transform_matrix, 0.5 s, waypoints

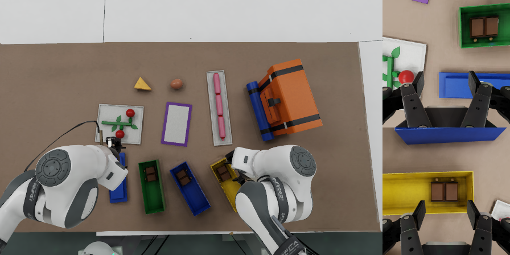R 384 -151 75, -16 32 -94, 90 44 0, 65. L 438 239 122, 4 -6 -100, -99 -10 -3, 65. Camera 450 -11 870, 12 1 -99, -1 -100 -1
right matrix: -0.414 0.897 -0.156 0.384 0.839 0.442 0.318 -0.151 0.354 0.000 -0.935 0.075; gripper: 0.065
left matrix: 0.096 -0.995 0.038 0.438 -0.994 -0.098 -0.058 0.239 0.062 -0.032 -0.998 0.122; gripper: 0.065

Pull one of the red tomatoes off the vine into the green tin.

right matrix: -0.415 0.897 -0.151 0.381 0.842 0.442 0.309 -0.155 0.344 0.001 -0.939 0.076
left matrix: -0.045 -0.999 -0.011 0.562 -0.970 0.046 -0.240 0.336 0.240 0.000 -0.971 0.068
